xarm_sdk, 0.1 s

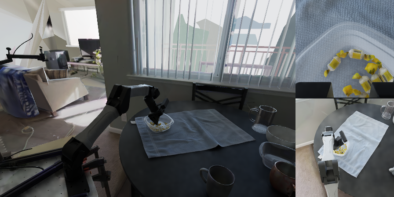R 530 179 25, 36 -36 -86, -79 -61 -8, 11. Camera 7 -527 587, 50 77 -40, 84 -54 0
arm.set_servo_cartesian([529.6, 179.5, 25.0, -174.7, -30.2, -55.3])
arm.set_gripper_position(125)

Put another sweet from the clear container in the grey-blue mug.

arm.set_servo_cartesian([542.9, 183.3, 114.5, -163.7, -31.6, -60.9])
arm.set_gripper_position(83)
